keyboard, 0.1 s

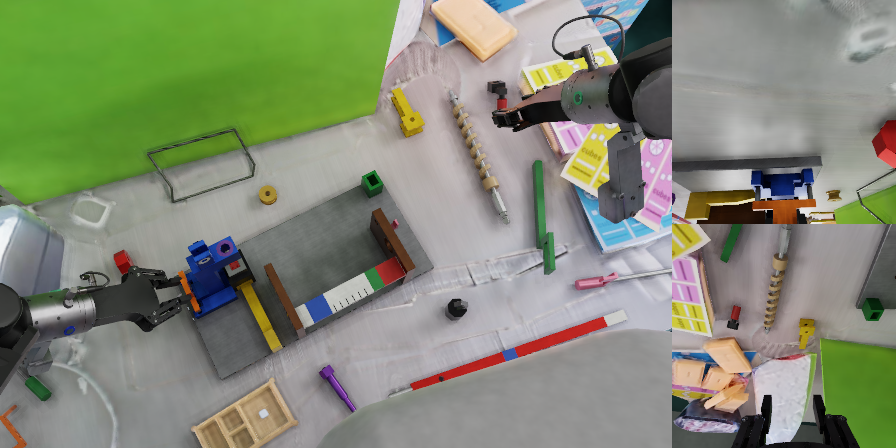R 230 683 401, -24 86 45, -88 0 -47, 38. L -229 855 202, 64 69 33, -46 -1 89, 23. Camera 928, 0 94 34, 100 0 0

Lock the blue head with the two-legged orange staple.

L> a1 f2 x23
